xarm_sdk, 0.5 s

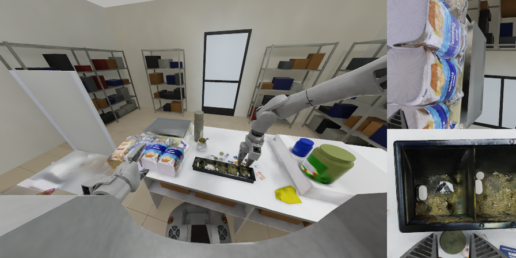R 212 -275 18, 2 5 -100, 29 96 5, 35. L 121 251 187, 93 -1 -36, 36 1 93, 119. Base. Camera -227 25 568, 84 0 -54, 0 -100 -1
right.set_servo_cartesian([212.5, -275.0, 17.5, 177.0, 0.2, 163.1])
right.set_gripper_position(245)
left.set_servo_cartesian([121.4, 250.9, 187.1, 111.0, 1.0, 89.5])
left.set_gripper_position(845)
base.move(0.0, 0.0, 0.0)

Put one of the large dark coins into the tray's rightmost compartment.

right.set_servo_cartesian([213.2, -274.4, 17.3, 177.0, 0.4, 163.2])
right.set_gripper_position(255)
left.set_servo_cartesian([121.5, 250.9, 187.0, 111.0, 1.0, 89.5])
left.set_gripper_position(844)
base.move(-0.1, 0.0, 0.0)
